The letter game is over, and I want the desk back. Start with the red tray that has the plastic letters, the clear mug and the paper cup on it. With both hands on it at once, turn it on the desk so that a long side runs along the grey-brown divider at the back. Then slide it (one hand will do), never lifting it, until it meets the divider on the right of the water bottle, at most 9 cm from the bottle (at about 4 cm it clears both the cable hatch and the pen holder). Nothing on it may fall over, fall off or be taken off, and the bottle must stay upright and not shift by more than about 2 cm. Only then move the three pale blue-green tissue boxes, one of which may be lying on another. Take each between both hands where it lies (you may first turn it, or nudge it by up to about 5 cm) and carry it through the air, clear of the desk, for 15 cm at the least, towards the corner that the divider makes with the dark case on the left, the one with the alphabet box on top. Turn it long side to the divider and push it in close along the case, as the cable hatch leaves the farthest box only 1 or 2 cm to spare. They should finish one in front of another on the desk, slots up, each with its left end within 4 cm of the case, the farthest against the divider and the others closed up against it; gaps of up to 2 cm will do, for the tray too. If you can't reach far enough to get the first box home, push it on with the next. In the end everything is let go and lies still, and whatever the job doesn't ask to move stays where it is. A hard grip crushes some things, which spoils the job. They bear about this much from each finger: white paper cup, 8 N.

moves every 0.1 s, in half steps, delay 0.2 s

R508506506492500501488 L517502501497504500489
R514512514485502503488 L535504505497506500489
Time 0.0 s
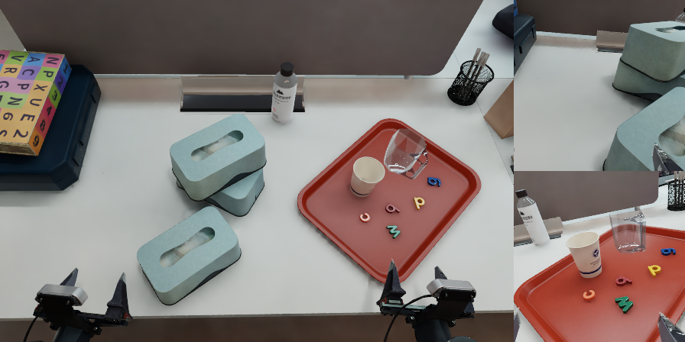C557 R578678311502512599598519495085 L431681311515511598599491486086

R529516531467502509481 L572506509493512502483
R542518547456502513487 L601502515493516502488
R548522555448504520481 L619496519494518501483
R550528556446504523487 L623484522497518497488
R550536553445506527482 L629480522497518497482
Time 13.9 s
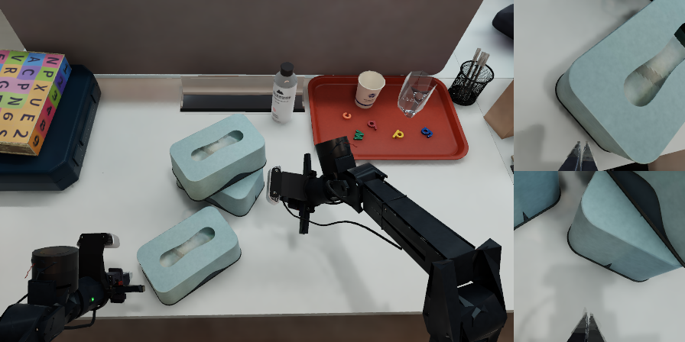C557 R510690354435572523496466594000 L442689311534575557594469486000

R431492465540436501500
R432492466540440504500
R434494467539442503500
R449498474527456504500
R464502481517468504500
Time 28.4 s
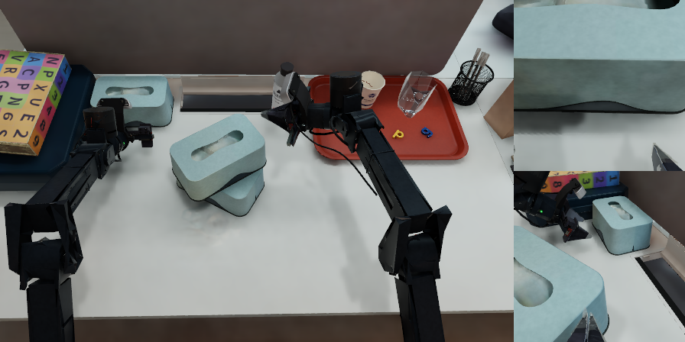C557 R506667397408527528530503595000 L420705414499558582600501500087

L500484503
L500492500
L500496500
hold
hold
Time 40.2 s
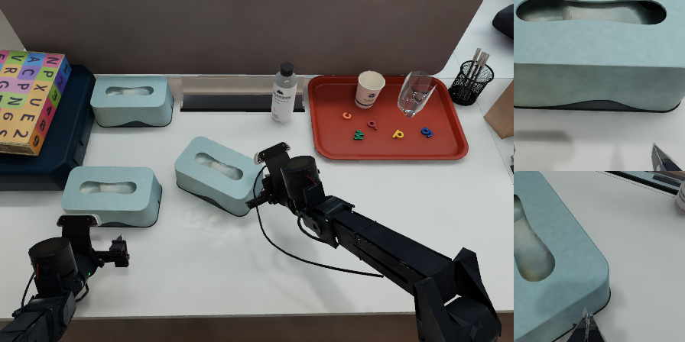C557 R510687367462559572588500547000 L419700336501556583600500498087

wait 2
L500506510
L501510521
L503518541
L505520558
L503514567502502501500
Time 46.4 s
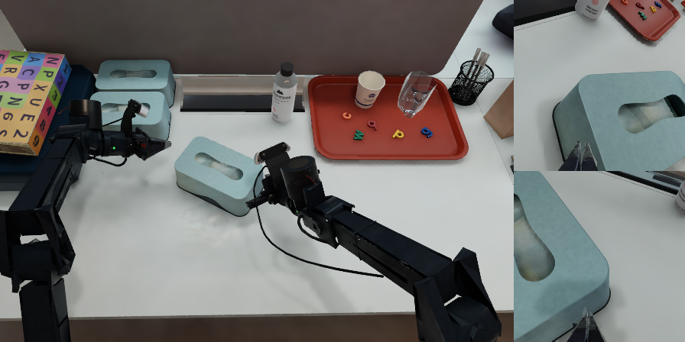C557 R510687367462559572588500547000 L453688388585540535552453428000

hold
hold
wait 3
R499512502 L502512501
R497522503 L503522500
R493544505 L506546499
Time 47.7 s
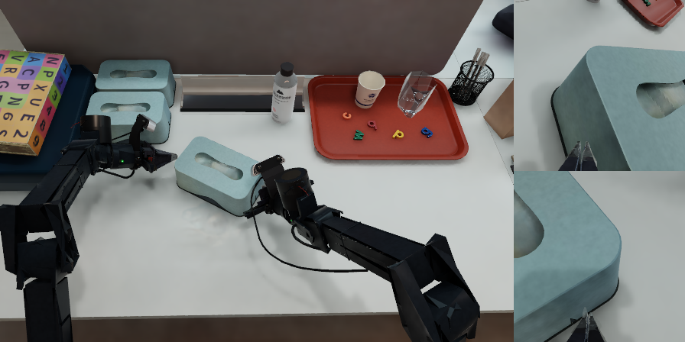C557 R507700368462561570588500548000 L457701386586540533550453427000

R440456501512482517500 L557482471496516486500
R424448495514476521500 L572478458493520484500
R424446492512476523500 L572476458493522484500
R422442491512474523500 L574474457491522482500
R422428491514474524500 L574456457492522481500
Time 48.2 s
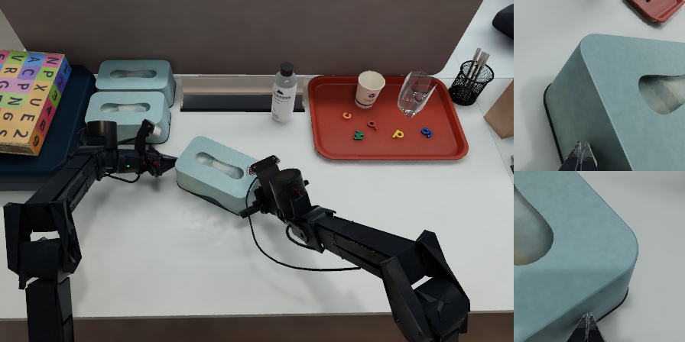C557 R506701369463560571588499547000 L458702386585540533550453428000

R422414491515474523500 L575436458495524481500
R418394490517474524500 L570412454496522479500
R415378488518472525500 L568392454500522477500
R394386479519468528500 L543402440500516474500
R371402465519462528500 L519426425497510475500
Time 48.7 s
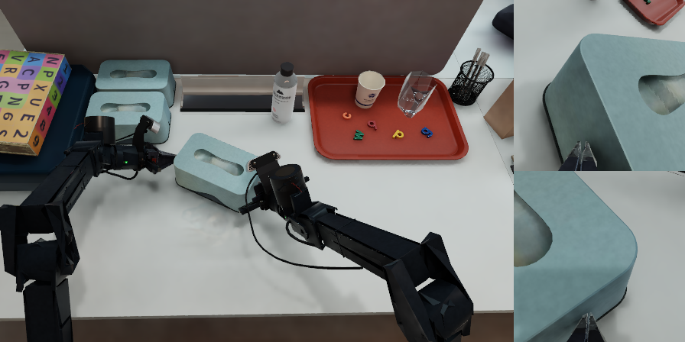C557 R506694370464559572589499546000 L457694386584541535552454428000

R348420452517454529500 L494446421497504475500
R338428449519452531500 L484454421500500474500
R330434453519450531500 L477460427503498474500
R326438455519446531500 L473462435504496475500
R320440455518444532500 L470464442506496477500
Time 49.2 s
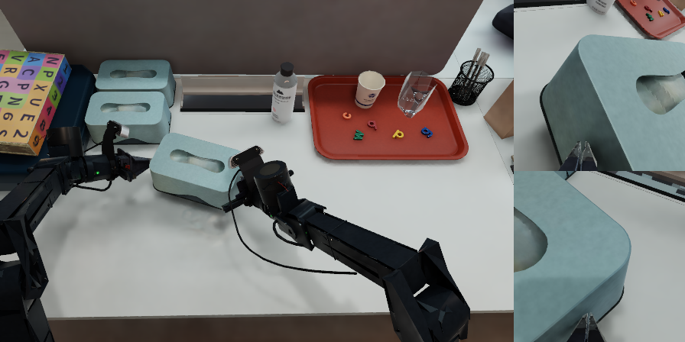C557 R490689368454553572584500554000 L439689374577538551564453439000

R316442454518442532500 L469466449508494478500
R312444453516440531500 L469468459508494478500
R308444451516438528500 L470468468509494479500
R307448449514436527500 L472474477508496481500
R308456445513434526500 L474478487507496482500
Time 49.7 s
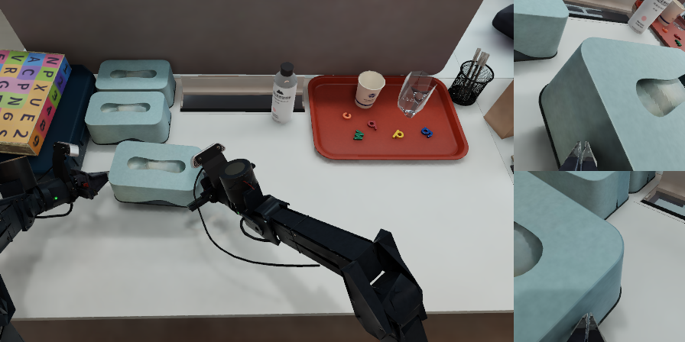C557 R469689373442544569577500564000 L418688368564534569575453454000

R317472437510434523500 L487492494507500482500
R324486428508436522500 L496502499508502483500
R350502415505442517500 L520522498505510484500
R372512404501444514500 L538532495504516485500
R390510401500448513500 L552532493503520487500
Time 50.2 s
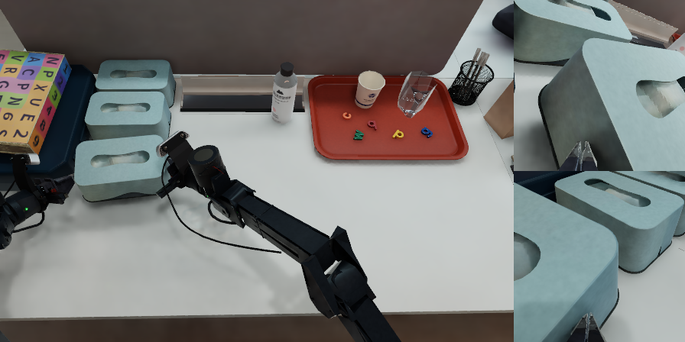C557 R450693383432536564569500573000 L401692369550531581582452468000

R401502400501450514500 L558526492504522488500
R414488410501456514500 L552516493504520488500
R426486420500460513500 L543510494503518490500
R446490436500468510500 L525500494503512493500
R465494454499476507500 L508500493501506496500
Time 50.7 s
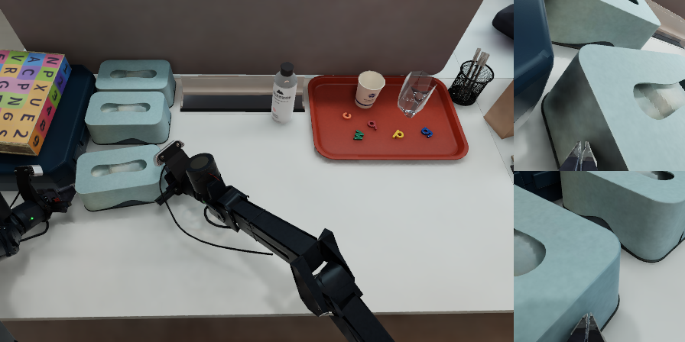C557 R448700383431537563567500574000 L399701369548532582583452470000

R485496470497482503500 L491502495500502497500
R506496492498492499500 L477502500500496500500
R513488506501498498500 L476504501500494503500
R517484517503504500500 L477502502499492504500
R513480513 L480502502499494504500
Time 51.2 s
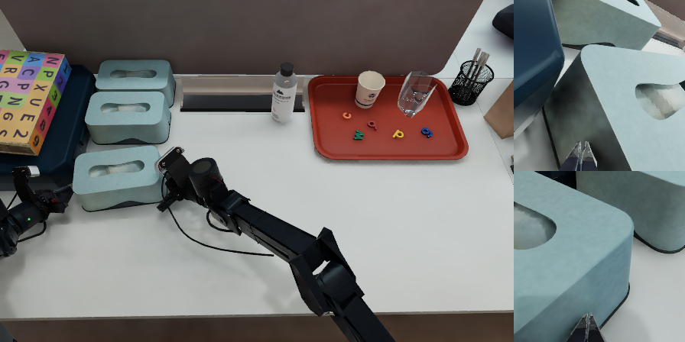C557 R448704380428538558563502578000 L397701369548531582582451470000

R507480508 L487504503499494504500
R499478504 L492504501
R497476503 L492504501
R497476503 L494504501
R497476503 L494504501
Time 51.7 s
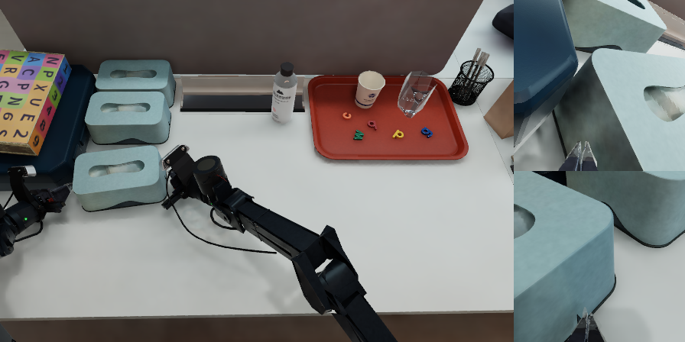C557 R451704381429539559564502577000 L396701369547531582583452471000

R499480502 L494502501
R497486500
R499494502
hold
hold
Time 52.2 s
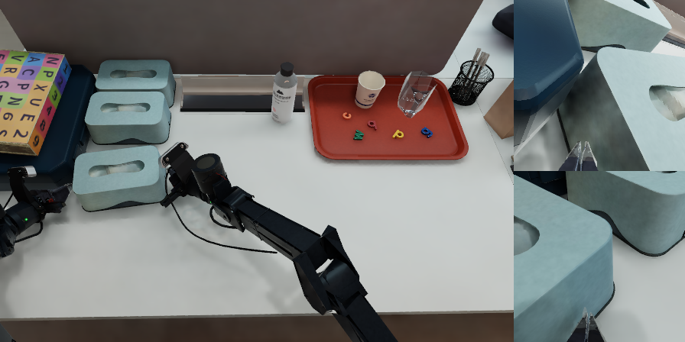C557 R450701382429537559564501577000 L395702369545532583584453473000

hold
R512496492 L499484494496498502500
R525492482502502501500 L499470489493496505500
R554478462505504504514 L505440468489488517526
R580466449505506507507 L512422450483482525526
R593454442508506509521 L536436434482478529540
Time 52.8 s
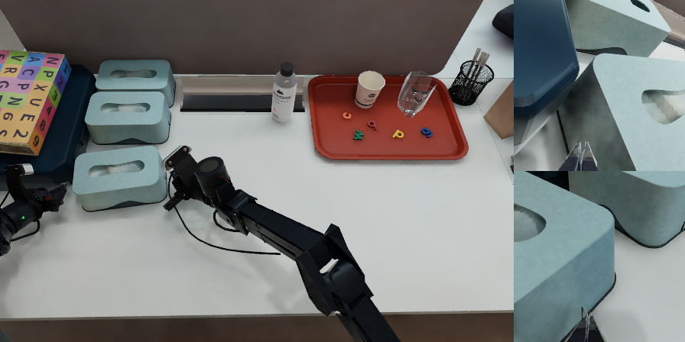C557 R455701377429538560565501576004 L394696366540537584587455478008

R599452438508506509517 L560466422480478531534
R600458434507506508531 L582514427482476532540
R601460432507506508522 L587540439485472534534
R599462428507506508531 L589556464491470534521
R599464428504504508522 L584556485499470533508
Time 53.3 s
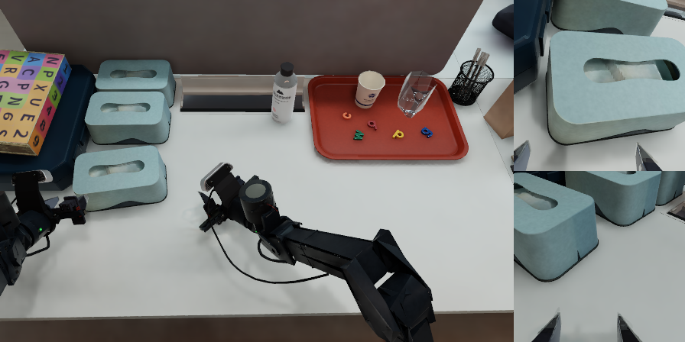C557 R480690360431532565569500573044 L411690350513556582598480498080

R599466428504504508530 L563540505504474527500
R597466427505504507521 L544524515506478521500
R599470428503504505513 L516510515506482512500
R598470430503504505500 L502502510503490505500
R586478435502502504500 L498496506
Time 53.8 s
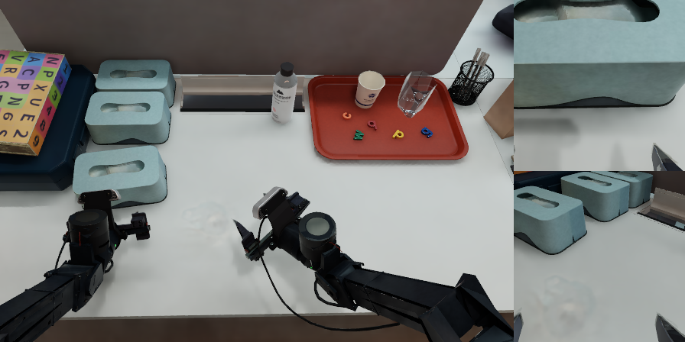C557 R505680342433526570572500569086 L427700349490556582599501512087

R576484441500502503500 L499496504
R551498456 L499498504
R530508473 L499498504
R513516484 L499498504
R503516493
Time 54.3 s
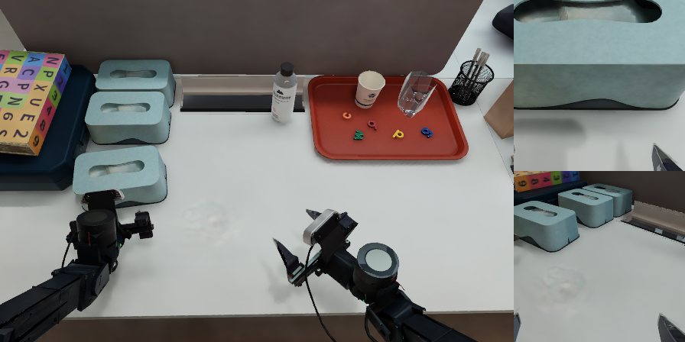C557 R521673330434520572574500567087 L426700350488556582599501514087

R501516496
R500516497
R500514497
R500514497
R500512497
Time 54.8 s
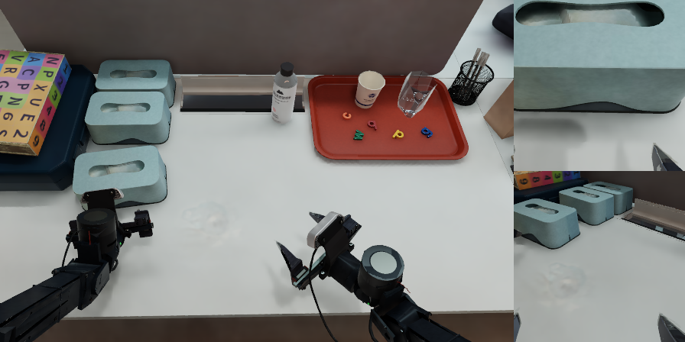C557 R522673330434521572574500568087 L426700350487555582599501514087

R500508497
R500506500
hold
hold
hold
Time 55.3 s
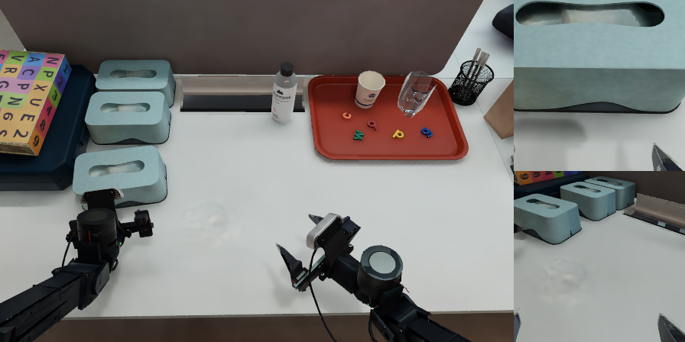C557 R522675330434523571573501568087 L426700350487555582599501514087

hold
L498506512
L497512523
L495520545
L493522559
L492514568500506500500
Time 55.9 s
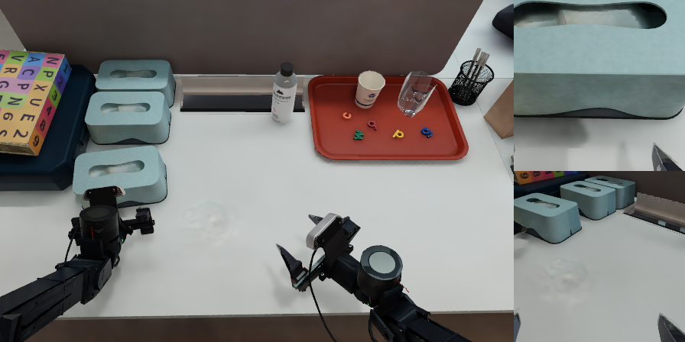C557 R522675330434523571573501568087 L425702354487556582599501515087

L492504571500514500500
L490498569500520500500
L491500565499524502500
L497502552499520502500
L501502540499514502500
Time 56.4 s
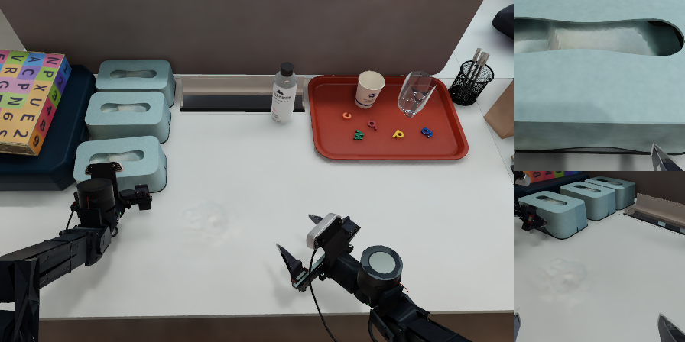C557 R522675330434522571573501568087 L422704372493555583600501507087

L504502527497510500500
L506500518498508499500
L503492503
L502484491
L501472460507502501500
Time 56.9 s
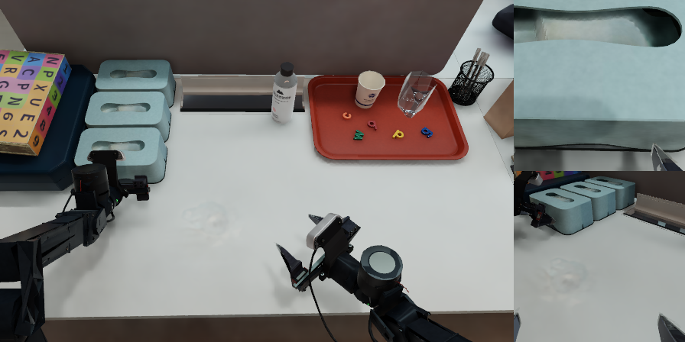C557 R522675330434522571573501568087 L422706376499558582600501501087

L500464433
L497452415507502501500
L494444408510502500500
L494442408511502499500
L496442409510504500500
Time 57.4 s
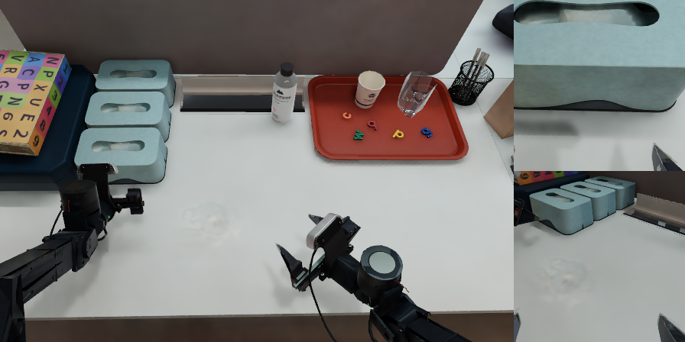C557 R522675330434522571573501568087 L421695358498552585600501502087

L497462431506504499500
L501480452
L503498474
L504502488
L504506495
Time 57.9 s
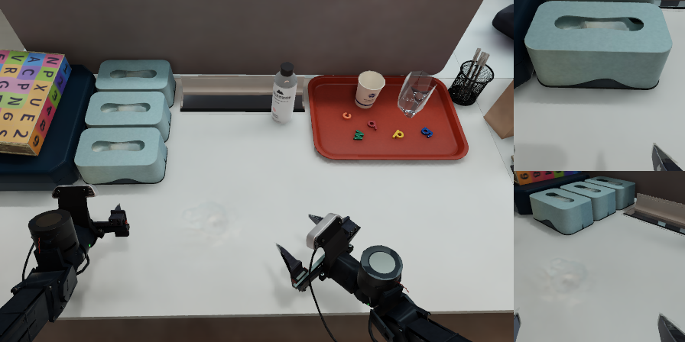C557 R522675330434522571573501568087 L419687347498548588600500502087

L504506495
L505504497
L505504497
L503504497
hold
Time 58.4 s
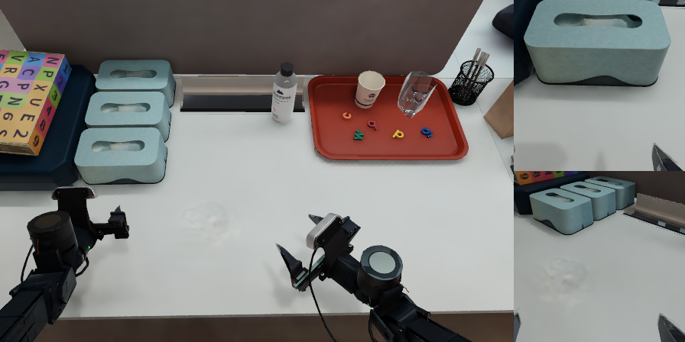C557 R522675330434522571573501568087 L420687347499548588600500501087

hold
hold
hold
hold
hold
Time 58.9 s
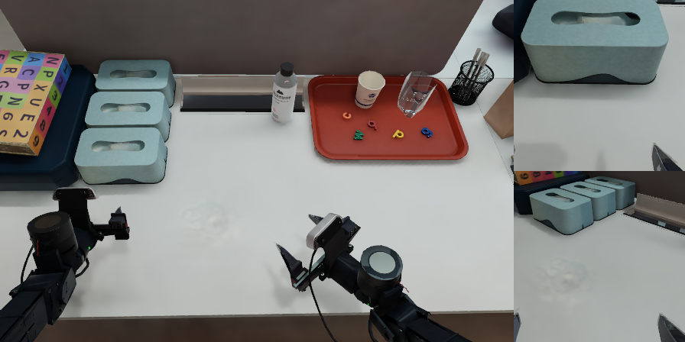C557 R522675330434522571573501568087 L420687346500549587600500500087

hold
hold
hold
hold
hold
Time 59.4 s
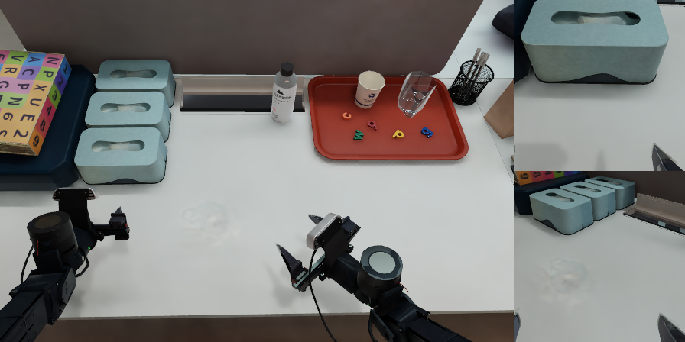C557 R522675330434522571573501568087 L420687346500549587600500500087

hold
hold
hold
hold
hold
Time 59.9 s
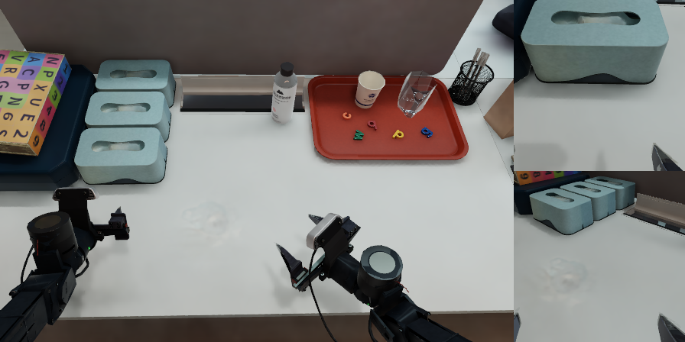C557 R522675330434522571573501568087 L420687346500549587600500500087

done
